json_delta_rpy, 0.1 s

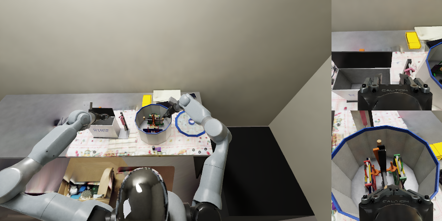R 694 -58 174, 18 56 -81, 95 -30 1, 0. L 626 339 317, 64 -9 -76, -12 -99 2, 44. Camera -51 -62 1164, 64 -2 -77, -5 -100 -2

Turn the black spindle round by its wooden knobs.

{"right": {"position": {"x": -12.9, "y": 3.1, "z": 0.1}}, "left": {"position": {"x": 21.8, "y": 19.5, "z": 0.6}, "rotation": {"roll": 0.2, "pitch": 2.3, "yaw": 0.3}}}
